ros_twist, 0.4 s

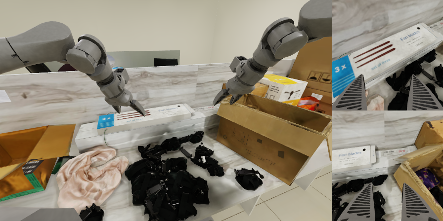R 359 -245 321, 57 10 -82, 17 -99 -1, 78. L 328 200 279, 54 -12 -83, -21 -98 0, 119. Base. Camera -242 24 586, 89 1 -46, 1 -100 0

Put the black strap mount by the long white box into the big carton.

right_twist: {linear: {x: 0.008, y: 0.083, z: -0.090}, angular: {x: 0.03, y: 0.03, z: -0.19}}
right_gripper: {position: 0.080}
left_twist: {linear: {x: 0.000, y: 0.000, z: 0.000}, angular: {x: 0.00, y: 0.00, z: 0.00}}
left_gripper: {position: 0.119}
cmd_vel: {linear: {x: 0.000, y: 0.000}, angular: {z: 0.000}}
